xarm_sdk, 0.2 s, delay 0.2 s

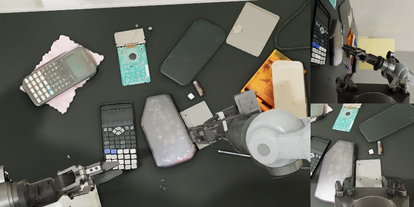R 390 -123 17, 33 31 -89, 40 -90 -16, 71. L 279 66 137, 27 -96 -1, 4 0 100, 78. Camera 115 -1 1092, 29 -2 -96, -5 -100 0
right.set_servo_cartesian([390.1, -123.4, 17.1, -169.6, -24.8, 19.8])
right.set_gripper_position(674)
left.set_servo_cartesian([278.7, 66.3, 136.9, 90.5, 2.5, 15.9])
left.set_gripper_position(740)

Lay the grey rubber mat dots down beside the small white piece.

right.set_servo_cartesian([384.1, -129.5, 56.0, -169.5, -24.8, 19.8])
right.set_gripper_position(660)
left.set_servo_cartesian([278.7, 66.3, 136.9, 90.4, 2.5, 15.9])
left.set_gripper_position(739)
